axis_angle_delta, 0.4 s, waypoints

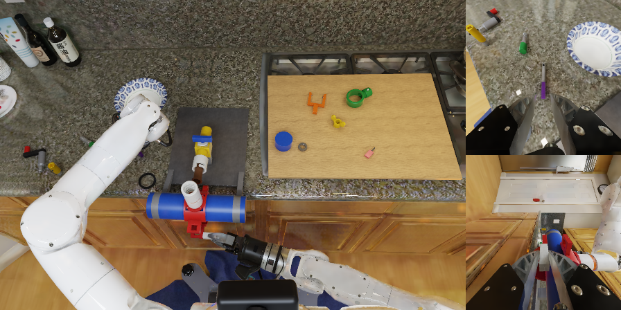R 277 125 33, 34 94 1, -1 0 100, 14. L 570 377 69, 29 40 -87, 80 -59 0, 26. Camera -12 0 1031, 49 6 -87, 0 -100 -7

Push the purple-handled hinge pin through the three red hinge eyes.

right position: 0.2 0.0 0.4; rotation: 0.03 -1.00 -0.08 0.3; gripper: 0.0
left position: 0.0 0.0 0.0
